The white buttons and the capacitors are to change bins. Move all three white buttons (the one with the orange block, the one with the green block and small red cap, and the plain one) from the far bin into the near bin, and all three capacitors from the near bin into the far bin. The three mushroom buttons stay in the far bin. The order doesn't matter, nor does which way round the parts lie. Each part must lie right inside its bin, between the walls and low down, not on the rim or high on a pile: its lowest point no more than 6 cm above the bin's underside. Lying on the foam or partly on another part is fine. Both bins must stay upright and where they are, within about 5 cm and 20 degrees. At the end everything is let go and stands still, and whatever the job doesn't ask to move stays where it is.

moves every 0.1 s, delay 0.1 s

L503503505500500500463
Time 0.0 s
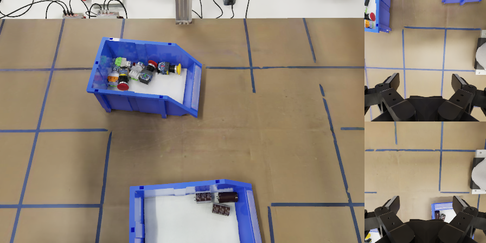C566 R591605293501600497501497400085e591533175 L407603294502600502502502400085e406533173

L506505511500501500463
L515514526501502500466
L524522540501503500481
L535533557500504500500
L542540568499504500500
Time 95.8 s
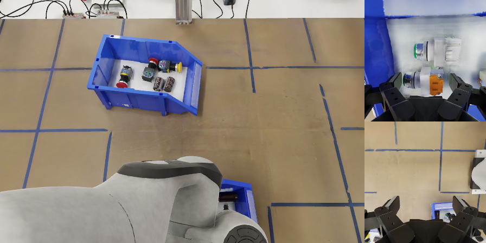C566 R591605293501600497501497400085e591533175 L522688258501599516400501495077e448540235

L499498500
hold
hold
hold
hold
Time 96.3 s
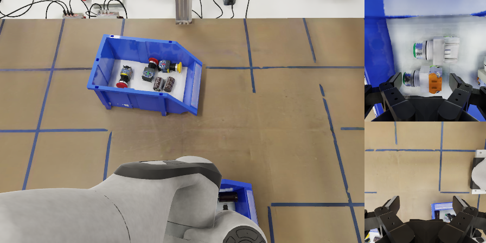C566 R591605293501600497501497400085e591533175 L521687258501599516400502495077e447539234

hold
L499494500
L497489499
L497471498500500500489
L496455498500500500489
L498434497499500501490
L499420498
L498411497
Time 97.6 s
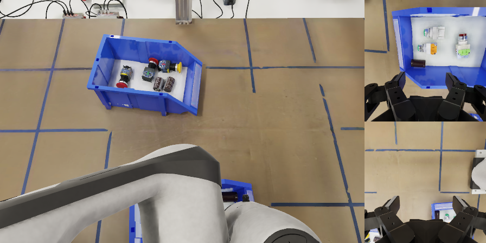C566 R591605293501600497501497400085e591533175 L524643260502598520400503494066e425527217

L550535525493507500500
L542571527492506501500
L529589526493505502500
L521592524494504501500
L517577519496502501500
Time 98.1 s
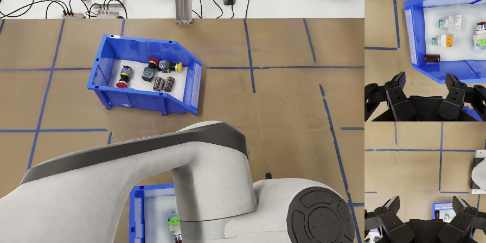C566 R591605293501600497501497400085e591533175 L534652268503599517400503500066e434531226

L515561516
L515541511
L515528508
L514517505
L513511504
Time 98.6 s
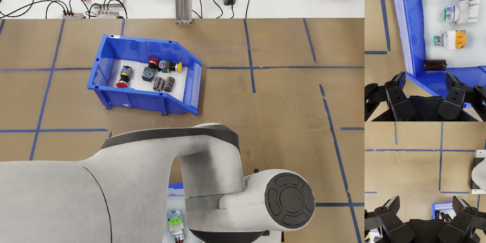C566 R591605293501600497501497400085e591533175 L535671272502599514400502500066e445538236

L512508503
L512508502
L510508501
L508508501
L504506501
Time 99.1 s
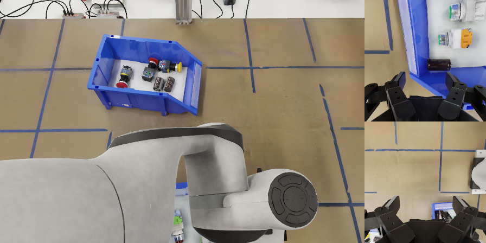C566 R591605293501600497501497400085e591533175 L537672273503599514400503501066e446540237

L502503501
hold
L499497500
L498496500
L498496499
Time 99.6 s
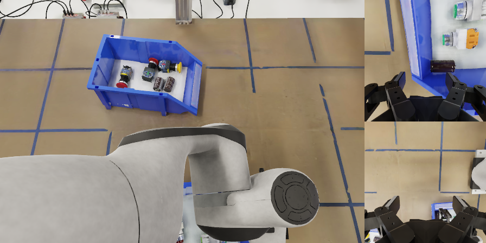C566 R591605293501600497501497400085e591533175 L539674273503599514400503501066e448541238

L497497499
L497497499
L497497499
L497497499
L497497499
L497497499
L497498499
L497498499
L497499498
L497500499
L498500499
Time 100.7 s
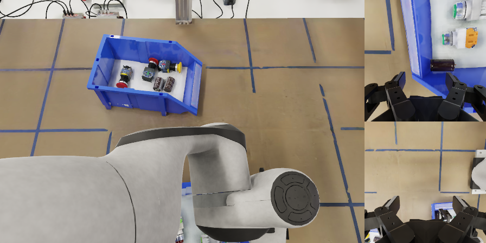C566 R591605293501600497501497400085e591533175 L538673273503599514400503501066e448541238

hold
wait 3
L499506501
L497511501
L494519502500500499500
L491525503
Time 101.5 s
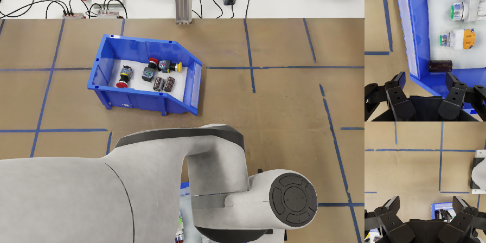C566 R591605293501600497501497400085e591533175 L537674273502599514400502501066e447541238

L490528504
L490529504
L492528503
L493527503
L492525502
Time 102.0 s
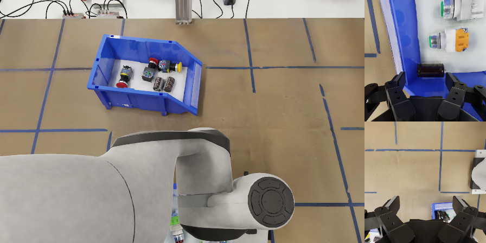C566 R591605293501600497501497400085e591533175 L531680273503599514400502501066e448541239

L491524502
L492522501
L493519501
L498515502
L502513502
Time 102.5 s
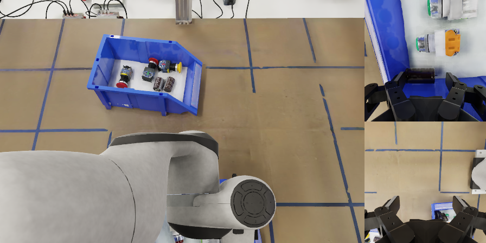C566 R591605293501600497501497400085e591533175 L527685273503599514400503501066e448542240

L503511502
L504511502
L504511502
L504511502
L504510502
L503509502
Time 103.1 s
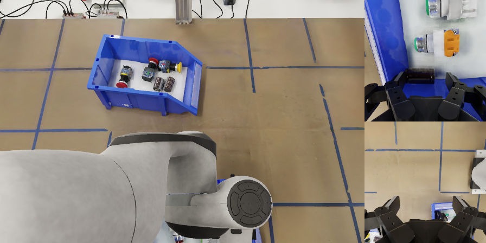C566 R591605293501600497501497400085e591533175 L527686273504599514400504501066e448542240

L503507501
L502505501
L502503501
hold
hold
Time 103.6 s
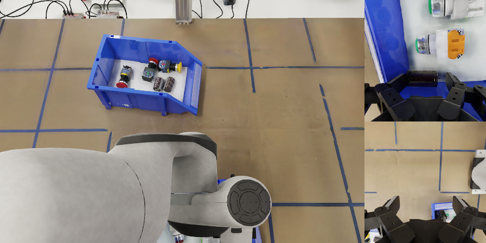C566 R591605293501600497501497400085e591533175 L527688273504599514400504501066e450544241

L499497501
L499497501
L499497501
L499497501
L499497501
L499497500
L499497500
L499497500
L499497500
L499497500
L499497499
L499497499
L499498499
L499499499500500500460
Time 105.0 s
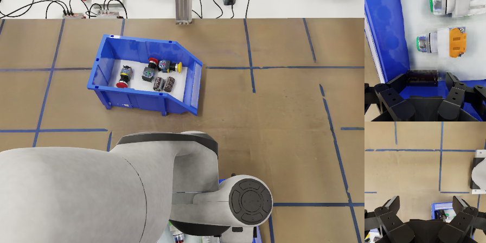C566 R591605293501600497501497400085e591533175 L528688274503599514400503501066e450544241

L499499498499500500460
L498500498499500500460
L498502498499500500460
L499502497499500499467
L501501498499500499478
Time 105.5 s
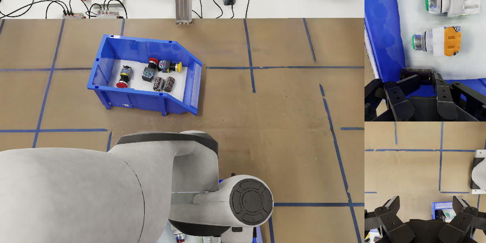C566 R591605293501600497501497400085e591533175 L527688274502599514400502501014e450544241

L503500499499500498493
L504499500
L504499500
L503500500
hold
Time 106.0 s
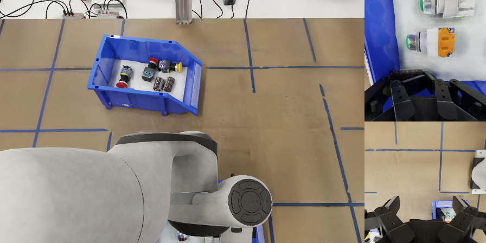C566 R591605293501600497501497400085e591533175 L527688274503599514400503501000e450544241

hold
hold
hold
hold
hold
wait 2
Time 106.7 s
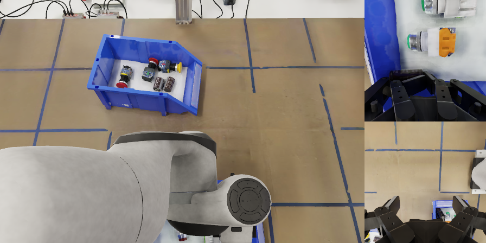C566 R591605293501600497501497400085e591533175 L527688274504599514400504500000e450544241

hold
L498494498
L496488497
L503476498500501500540
L510465499501501501540
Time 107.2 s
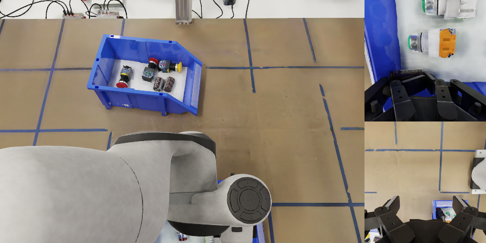C566 R591605293501600497501497400085e591533175 L528687273504599513400504500001e449543241

L519458500502501501540
L525457502502500502540
L524465502502500502539
L519475504501500503526
L510486505501500503514
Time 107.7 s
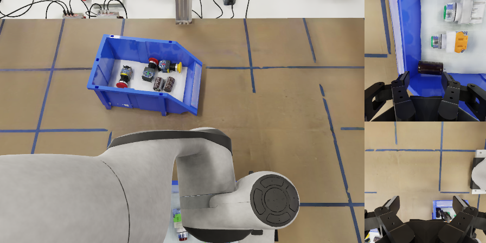C566 R591605293501600497501497400085e591533175 L537674272507599513400507501065e447540238

L503493505501500504500
L499497505501500503500
L498499503501500503500
L498499503500500503500
L498499503500500503500
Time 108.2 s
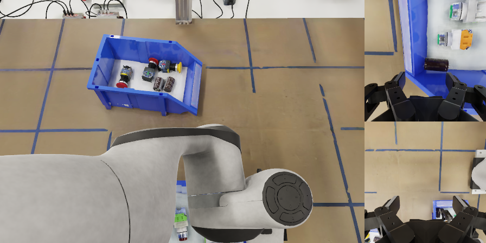C566 R591605293501600497501497400085e591533175 L539673272507599513400506501066e447540238

L498499503501500503500
L499499503
L500500502
hold
hold
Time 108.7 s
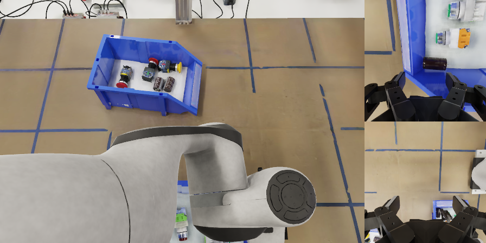C566 R591605293501600497501497400085e591533175 L538673273504599513400504501066e447540238

hold
L500501502
L500501502
L500501502
hold
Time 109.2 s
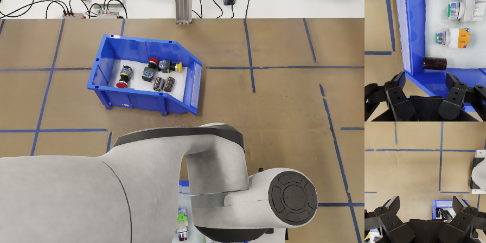C566 R591605293501600497501497400085e591533175 L538673273504599513400504501066e447540238

hold
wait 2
L506501498501503500500
L510501495502506501500
L513501493502508501500
L514501492502509501500
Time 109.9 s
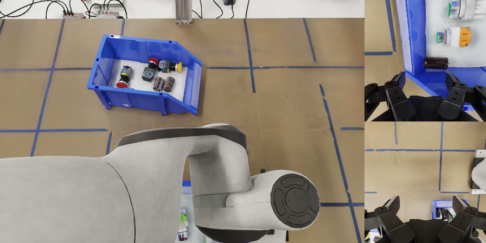C566 R591605293501600497501497400085e591533175 L540673273504599515400503505066e448541238

L510501494501507501500
L505500497501505501500
L501500500500503501500
hold
L499499502
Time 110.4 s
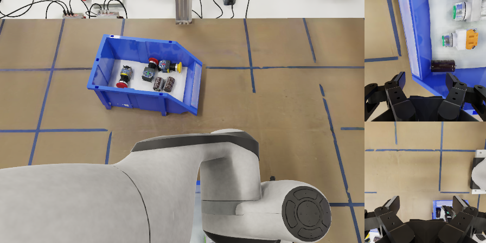C566 R591605293501600497501497400085e591533175 L543673270504599516401503510066e450542238

hold
hold
hold
hold
hold
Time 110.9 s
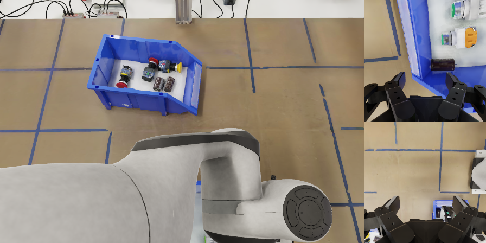C566 R591605293501600497501497400085e591533175 L543673271504599516401502512066e450542238

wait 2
L500500498
L500500497
L500500497
L499505499498498500500
L496511500496497501500
L492519502495495501500
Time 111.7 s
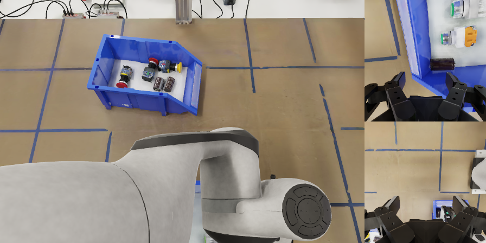C566 R591605293501600497501497400085e591533175 L542674271504599516401502511066e450542239

L490525503493494501500
L489525502494496501500
L490523501496497500500
L491520500498499499500
L491517498
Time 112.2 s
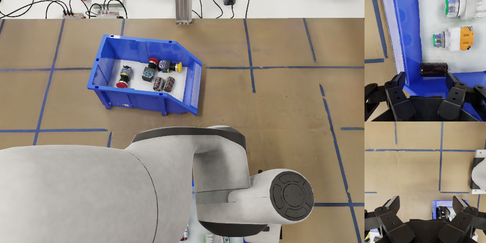C566 R591605293501600497501497400085e591533175 L538681273500599511400499507066e451545242

L487516498
L481518498
L478519498
L475520498
L477517498
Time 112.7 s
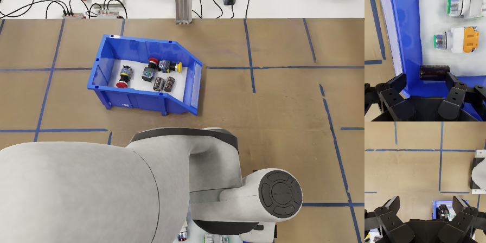C566 R591605293501600497501497400085e591533175 L537684273503599510400502507066e451546243

L480515498
L483512498
L487509498
L489508499
L489508499
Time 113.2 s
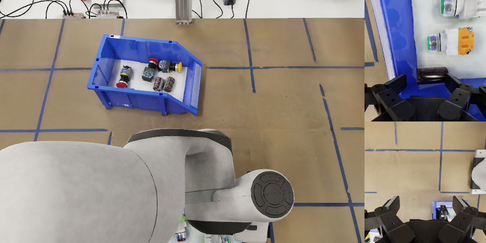C566 R591605293501600497501497400085e591533175 L534686273502600510400501507066e451546243

L490508499
L493505499
L497503499
hold
L502499499
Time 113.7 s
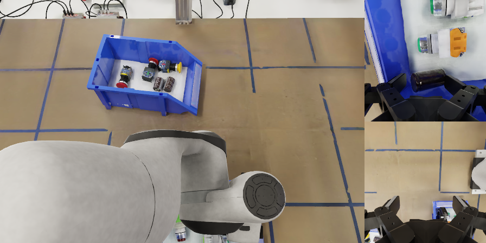C566 R591605293501600497501497400085e591533175 L531688272501599510400500508066e451546243

L503498500
L504498500
L504498500
L504498500500499499460
L504498500500499499460
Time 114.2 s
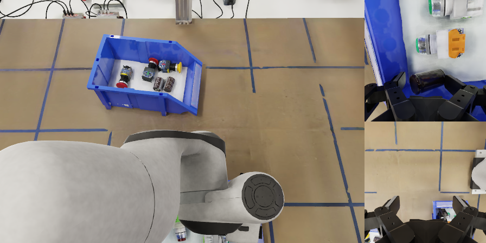C566 R591605293501600497501497400085e591533175 L530689272501599510400500507065e451546243

L504498500500499499460
L503498500500499499460
L502500499500500500465
L502499500500500500466
L501499501500500500467
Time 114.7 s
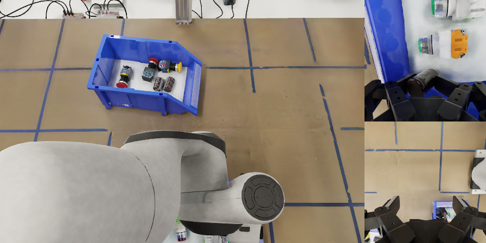C566 R591605293501600497501497400085e591533175 L531688272502599510400501507033e451546243

L501499501500500500467
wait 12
L497496498
L495492497
L494486496
L492480494
L491471493
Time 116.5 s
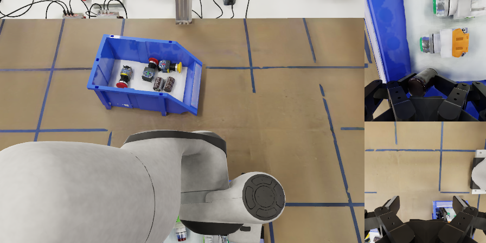C566 R591605293501600497501497400085e591533175 L532688273502599511400502506033e451545243

L488464490
L486460489
L484460488499501501472
L485466491499502501474
L487472494499502501474
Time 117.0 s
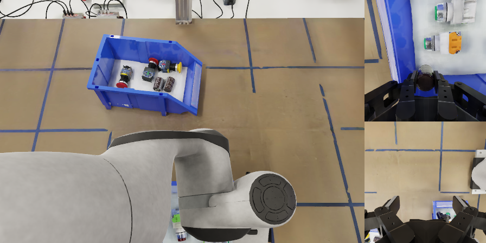C566 R591605293501600497501497400085e591533175 L532677271503599511400502505026e446540239

L488481496499502501474
L488488496
L488493496
L488494495
L489494495
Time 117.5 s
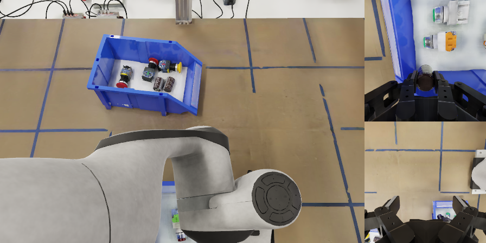C566 R591605293501600497501497400085e591533175 L532673271502599511400502505026e444538237

L489493495
L490493497
L492494498
L495495499
L498498499
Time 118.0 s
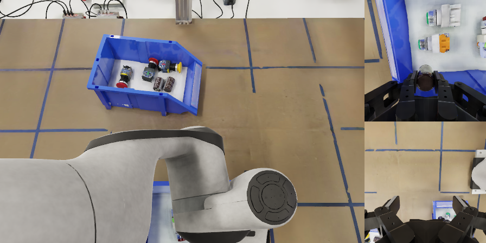C566 R591605293501600497501497400085e591533175 L529672270502599510400501507026e442537236

hold
L502502500
L503502500
L503502501
L503502501
L503502501
L503502501
L503502501
L503502501
L503502501
L503502501
L503502501
L502502500
L502502500
L501502500
